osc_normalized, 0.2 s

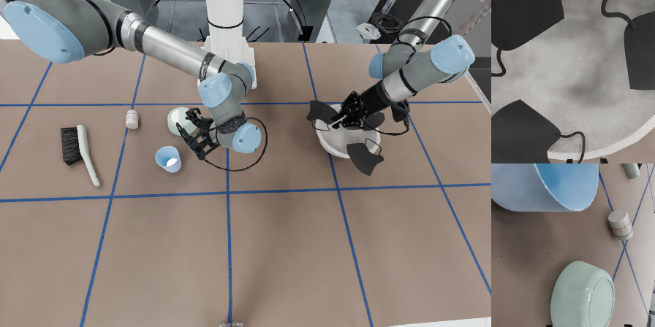R 364 -126 80, -57 -56 -60, -42 -43 80, 68. L 407 366 141, -8 -41 -91, 98 -18 0, 29. Camera 803 5 703, -41 7 -91, 6 100 5

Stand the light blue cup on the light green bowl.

[0.248, -0.073, 0.148, 0.259, -0.197, 0.096, -0.56, 0.000, 0.000, 0.000, 0.000, 0.000, 0.000, 0.32]
